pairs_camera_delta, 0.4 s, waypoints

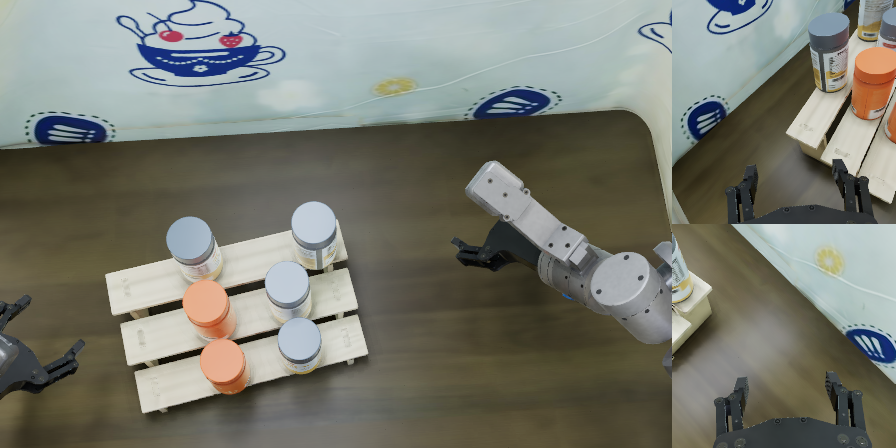R 170 -7 1026, -43 -30 85, 62 -78 3, 72. L -325 117 997, 46 -53 71, 77 64 -2, 72. Camera 1177, 0 -33 -94

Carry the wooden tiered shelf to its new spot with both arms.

R: position x=-54 y=+4 z=+10 rotation rx=-1.5 ry=+2.9 rz=-25.0 | L: position x=-9 y=-11 z=+17 rotation rx=-4.8 ry=-5.1 rz=+17.5
